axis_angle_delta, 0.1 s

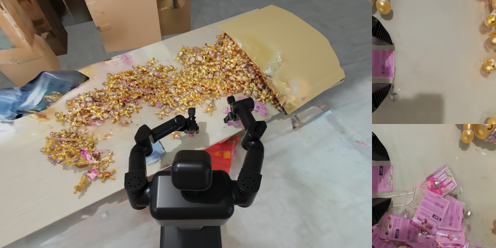R 616 -309 15, 24 6 -97, 24 -97 0, 56. L 522 -16 15, 25 -1 -97, -5 -100 0, 58. Camera -180 15 1346, 50 1 -87, -1 -100 -1

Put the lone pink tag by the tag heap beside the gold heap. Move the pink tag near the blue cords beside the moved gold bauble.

right position: 0.0 0.2 -0.5; rotation: 0.77 0.17 0.61 0.2; gripper: 5.5
left position: 0.0 0.0 -0.7; rotation: 0.63 -0.31 -0.72 0.3; gripper: 5.7
